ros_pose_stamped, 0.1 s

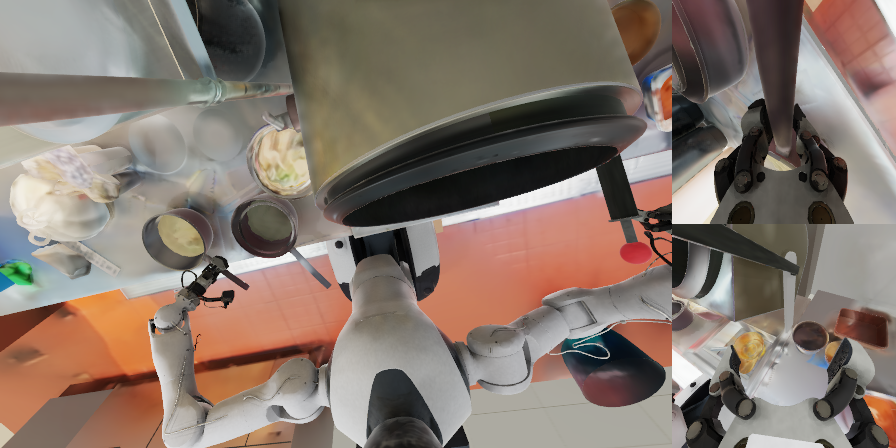R 353 -549 402, 84 48 -27, 49 -87 -1, 121. L 218 546 81, 21 -46 -86, -64 60 -48, 20. Camera 641 -74 956, -39 18 -90, -28 -96 -7
right_pose: {position: {x: 0.3527, y: -0.5486, z: 0.4025}, orientation: {x: -0.773, y: -0.200, z: -0.581, w: 0.158}}
right_gripper: {position: 0.1206}
left_pose: {position: {x: 0.2183, y: 0.5462, z: 0.0814}, orientation: {x: -0.360, y: 0.895, z: -0.263, w: 0.013}}
left_gripper: {position: 0.0197}

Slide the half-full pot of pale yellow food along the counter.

left_pose: {position: {x: 0.2589, y: 0.5697, z: 0.0836}, orientation: {x: -0.432, y: 0.863, z: -0.258, w: 0.040}}
left_gripper: {position: 0.0000}
